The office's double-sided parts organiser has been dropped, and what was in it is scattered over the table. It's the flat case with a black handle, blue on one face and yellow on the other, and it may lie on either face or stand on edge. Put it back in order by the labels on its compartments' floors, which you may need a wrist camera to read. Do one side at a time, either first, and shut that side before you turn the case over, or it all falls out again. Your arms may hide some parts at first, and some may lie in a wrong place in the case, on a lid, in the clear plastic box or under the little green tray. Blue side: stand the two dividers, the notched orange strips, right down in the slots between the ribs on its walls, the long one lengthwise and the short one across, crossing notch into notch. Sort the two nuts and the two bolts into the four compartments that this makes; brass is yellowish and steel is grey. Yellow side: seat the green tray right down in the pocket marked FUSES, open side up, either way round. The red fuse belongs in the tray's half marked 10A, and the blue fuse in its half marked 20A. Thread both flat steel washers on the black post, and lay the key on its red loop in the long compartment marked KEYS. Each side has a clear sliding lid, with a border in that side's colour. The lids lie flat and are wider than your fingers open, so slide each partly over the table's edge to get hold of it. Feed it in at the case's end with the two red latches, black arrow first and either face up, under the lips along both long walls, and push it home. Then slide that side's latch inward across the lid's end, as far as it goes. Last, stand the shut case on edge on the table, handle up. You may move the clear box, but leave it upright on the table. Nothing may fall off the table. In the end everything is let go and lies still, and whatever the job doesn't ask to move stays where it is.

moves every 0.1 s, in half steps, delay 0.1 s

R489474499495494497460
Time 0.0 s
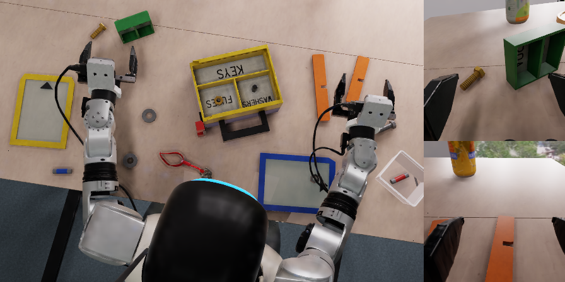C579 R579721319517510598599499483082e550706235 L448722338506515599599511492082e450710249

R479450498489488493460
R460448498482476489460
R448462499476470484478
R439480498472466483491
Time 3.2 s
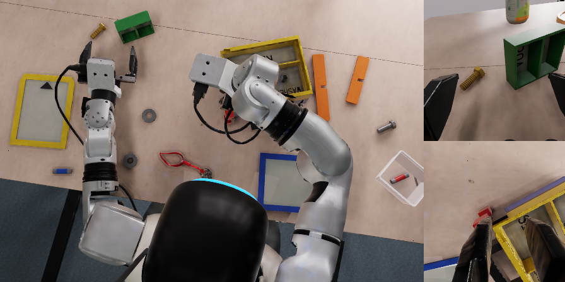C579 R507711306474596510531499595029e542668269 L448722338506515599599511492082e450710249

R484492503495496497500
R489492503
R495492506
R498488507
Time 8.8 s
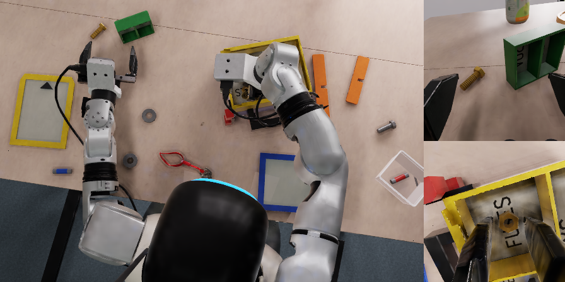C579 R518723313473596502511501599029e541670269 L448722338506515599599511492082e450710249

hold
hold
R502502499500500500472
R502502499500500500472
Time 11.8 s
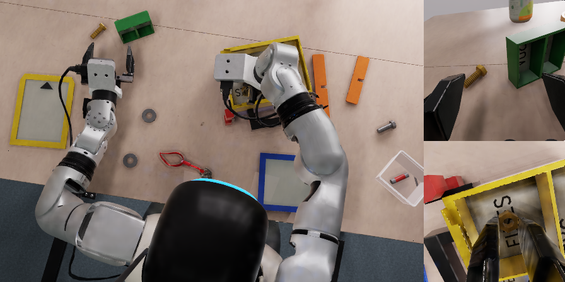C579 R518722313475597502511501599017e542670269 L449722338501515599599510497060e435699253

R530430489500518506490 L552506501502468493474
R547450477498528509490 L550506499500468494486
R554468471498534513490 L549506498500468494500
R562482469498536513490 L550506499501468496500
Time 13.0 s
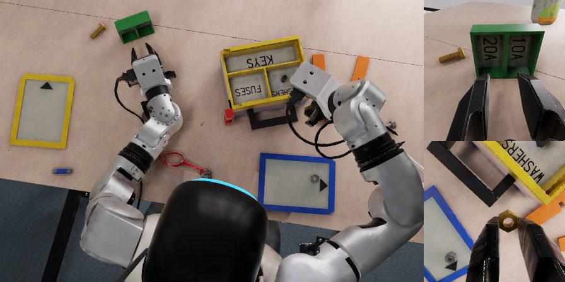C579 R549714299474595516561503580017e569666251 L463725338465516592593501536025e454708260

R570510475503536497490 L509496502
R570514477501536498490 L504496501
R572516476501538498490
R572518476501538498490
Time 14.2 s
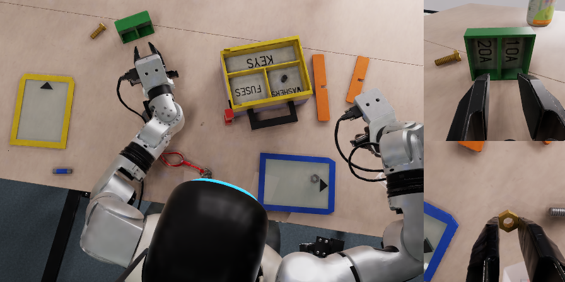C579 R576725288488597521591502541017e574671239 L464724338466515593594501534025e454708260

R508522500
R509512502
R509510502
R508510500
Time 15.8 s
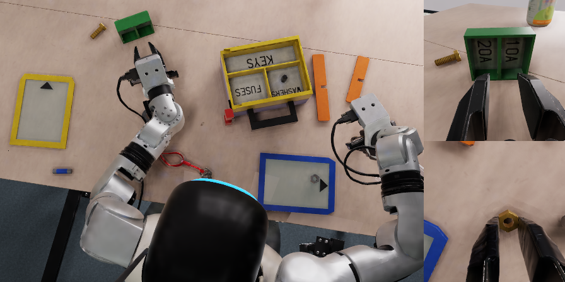C579 R576733288488597522592502540017e573675239 L464724338466515593594501534025e454708260

R506498498
hold
hold
hold
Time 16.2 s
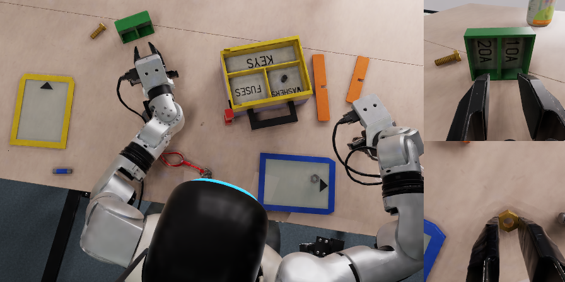C579 R577732288489597523592501539016e574675239 L464724338466515593594501534025e454708260

hold
L493506517
L486510529500496500500
L482512531
L483512526
L486510523
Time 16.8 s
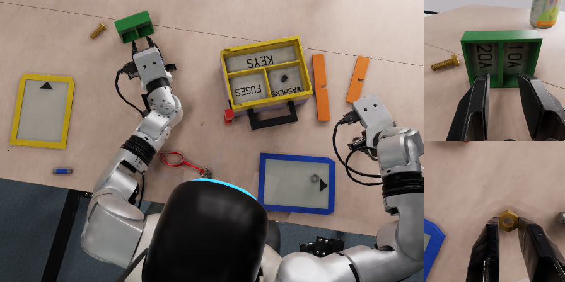C579 R577732288489597523592501539016e574675239 L462725343464515592593502536025e456707263

L488506522
L492504515
L493502512
L494500514
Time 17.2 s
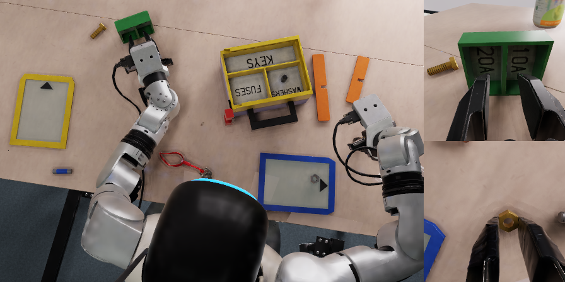C579 R577732288489597523592501539016e574675239 L460726346464515592593502536025e457706265

L493500517
L491500517
L492500515
L495500510
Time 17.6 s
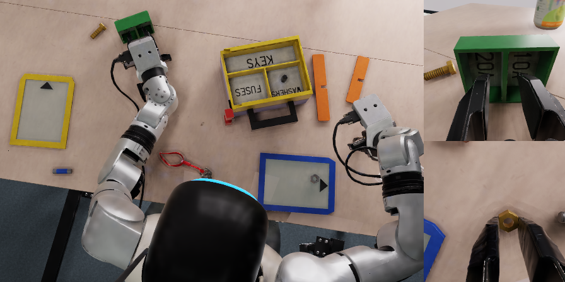C579 R577732288489597523592501539016e574675239 L459726348464515592593502536025e458705267

L497500505
hold
hold
hold
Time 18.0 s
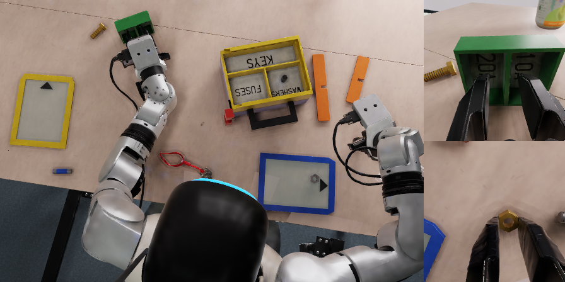C579 R577732288489597523592501539017e574675239 L459726349464515592593502536025e458705268

L501496502
hold
hold
L501498502500500500476
L501498502500500500476
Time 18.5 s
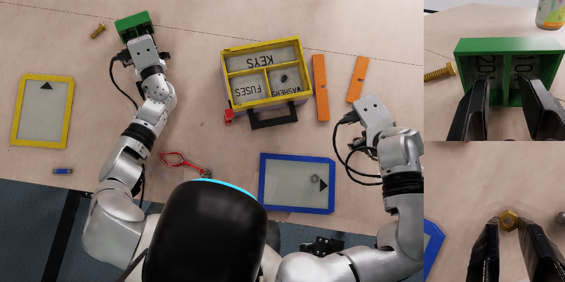C579 R577732288489597523592501539017e574675239 L459726349464515592593501537019e458705268

L500500500500500500488
hold
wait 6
R498500501500500500514 L505474496501502504498
R498500501500500500508 L513446496502506508498
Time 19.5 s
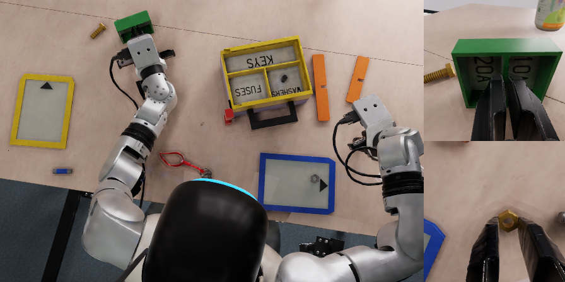C579 R577732288489597523592501539017e574675239 L459725349464515592593501536004e458705268

R500472500500500500505 L531436491508516519497
R500444500 L548444487511524528497
R504436493497486497500 L557458483513530536497
R504446484494472495500 L559462482513530538497
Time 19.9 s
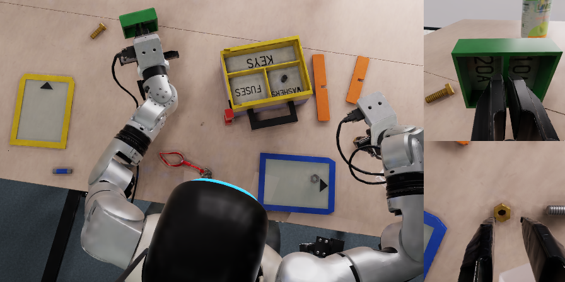C579 R578727288490597523592500540024e574672238 L464717348472509596596510527004e453704266

R511470474491460490500 L557468483512530538497
R514484471490456488500 L557472481509530537497
R515492473490454488500 L553474482507532538497
R515492474492454488500 L553476482505532536497
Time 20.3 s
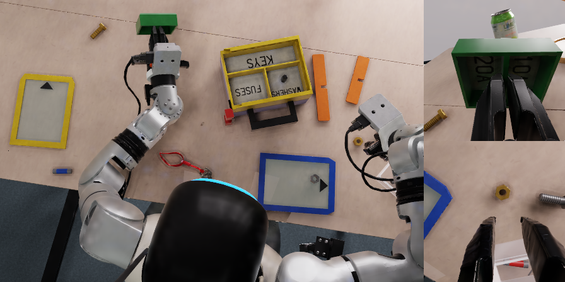C579 R580721284490598517581498558024e576666235 L473712345489499599595529511004e450703266

R514492477492454486500 L549478483503532537497
R515490479493454483500 L547482482501532537497
R515490481493456483500 L545482482498530536498
R516488478493456483500 L543482483496530537497
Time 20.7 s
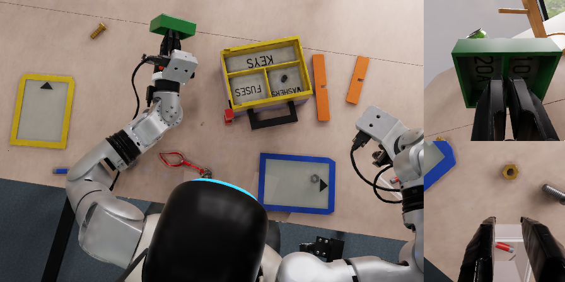C579 R583719279494599510563495578024e576663232 L482709341510498600587549492004e445701267

R515488481493456483500 L541482483494530535497
R517488480492456481500 L537482485495530537497
R517490480493456483500 L539484484494530535497
R518490478491456484500 L537486485494528535497
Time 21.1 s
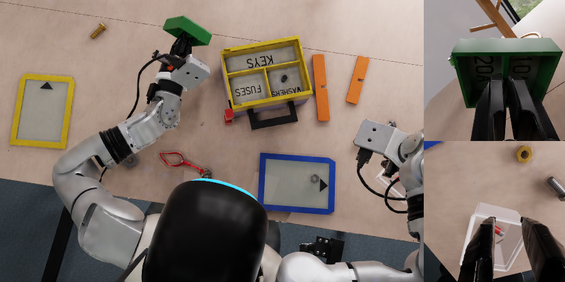C579 R586717276502600506540494591024e577661229 L489707338529506596571565474004e441696269

R518492478491456484500 L535486485492528536497
R520494477491456484500 L533486486492528536497
R524494476492456486500 L531486486492528536497
R526496475490456486500 L533488486491526534497
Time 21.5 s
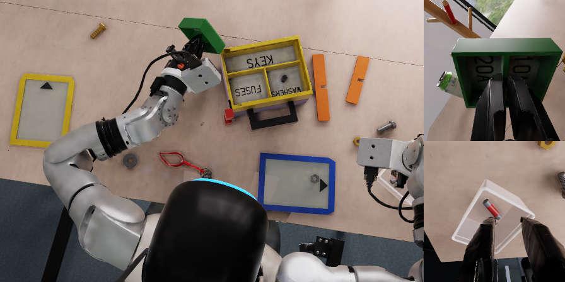C579 R589715272510599503515495599024e577659226 L497704335544519588550576459004e439689274

R526500475490456486500 L529488487492526536497
R529500472490456486500 L528490487492526536497
R521502479493472492500 L524492489494526535497
R511502488495488497500 L524492491494526535497
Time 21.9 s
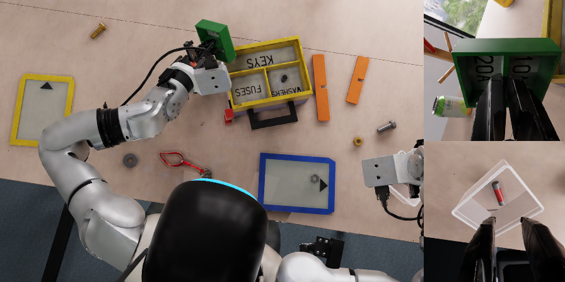C579 R593714268517599502488500599024e577657224 L503703331554534577524581447004e440682279

R505504494 L520494492495524537497
R505504494 L519494492495524537497
R503504497 L516498491495524537497
R503504497 L515498493494524535497
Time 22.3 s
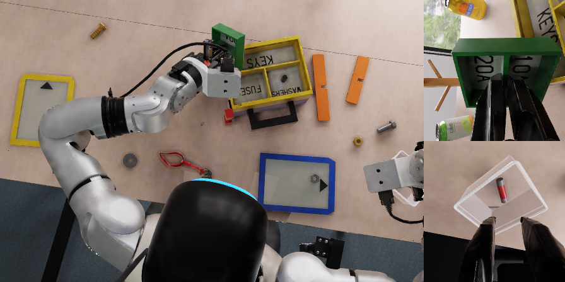C579 R593714268517598502484501599024e577657224 L509702328558550564496580441004e443675283

R503504497 L513500494494524535497
L511498497496524535497
L513500494496524535497
L515500493496524535497
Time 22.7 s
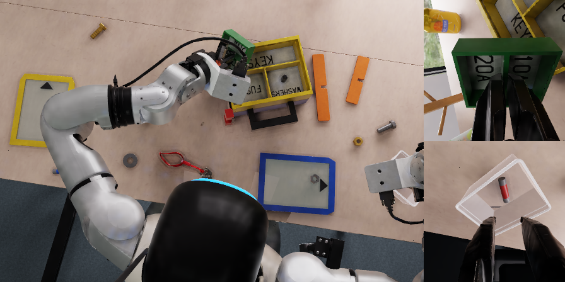C579 R594715267518598502485501599024e577657224 L511703325556566551468573440004e446669287

L513500494494524535497
L513498496494524535497
L511500497496524535497
L511500497496524535497
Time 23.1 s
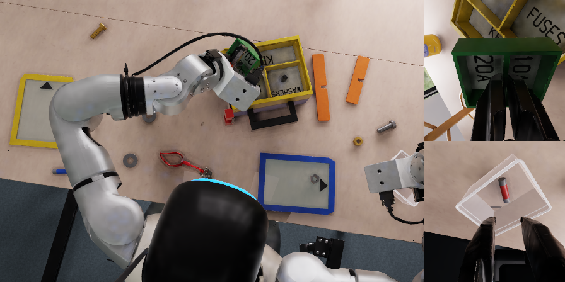C579 R594715267517598501485501599024e577657224 L514705321547580538443560444004e451664289

L510502497496522535497
L510500497496522535497
L510500497496522535497
L508500498496524535497
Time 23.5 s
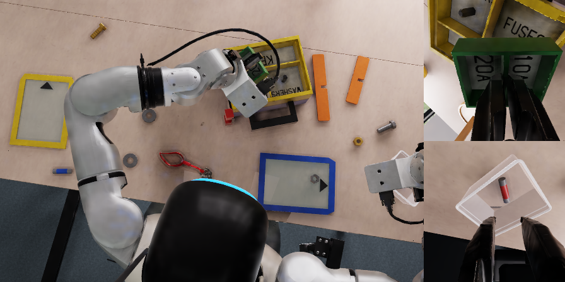C579 R594715267517598501485501599024e577657224 L516707317533591527422542453004e458661291

L508500498496522535497
L506500498496522535497
L508500500497520530497
L507498502495518526497
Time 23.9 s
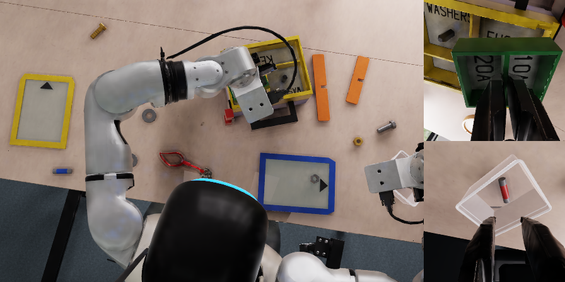C579 R594715267517598501485501599024e577657224 L517710314516597518408521467004e467659292

L506496505498514521497
L505494503498512521497
L506496500498514521497
L507496502498512520497
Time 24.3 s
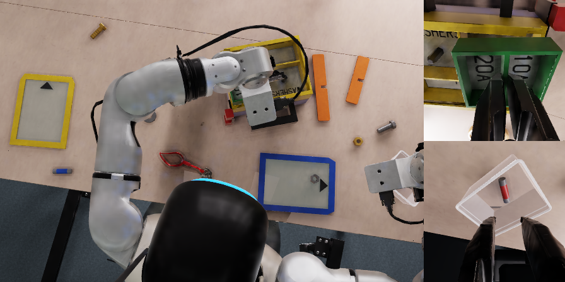C579 R594715267517598501485501599024e577657224 L518711313502599514403505478004e474659291

L504492507499506511497
L503488510
L503486510
L505486509
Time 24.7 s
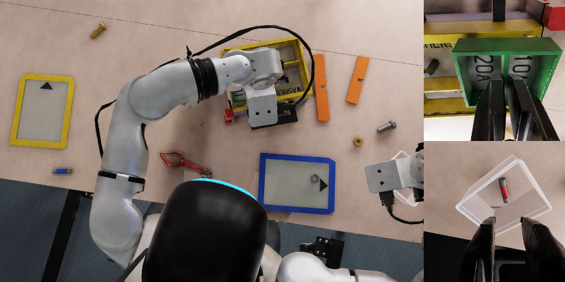C579 R594715267517598501485501599024e577657224 L518712312495599512401497483004e478660290

L507486508503496497497
L507486508503496497497
L504490507
L504494505
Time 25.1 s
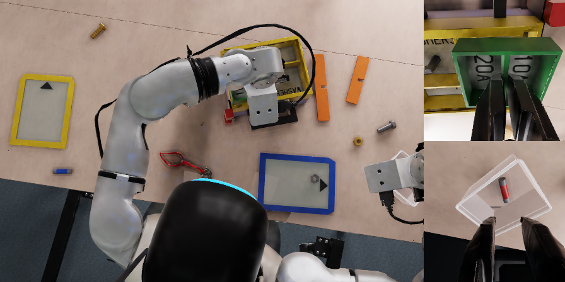C579 R594715267517598501485501599024e577657224 L518711313495599513402497483004e478659290

L503494503
L502496501
hold
hold
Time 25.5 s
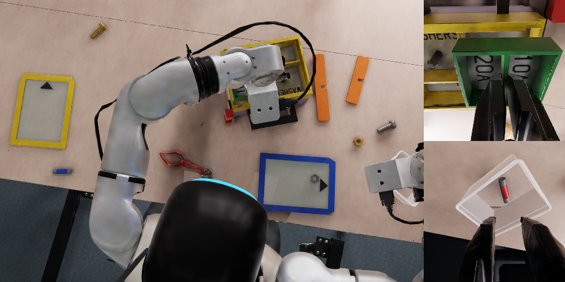C579 R594715267517598501485501599024e577657224 L518710313495599514402498482004e478659290

hold
L504504501501500498497
L507508502
L507506502
L502506501
L499504502
L499504502
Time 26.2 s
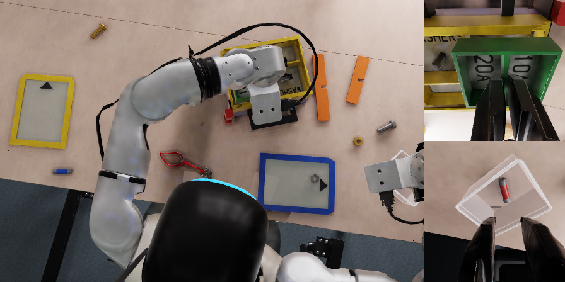C579 R594715267517598501485501599024e577657224 L520711313496599514402499482004e479659290

L499516502
L498526501
L498532501
L496532501
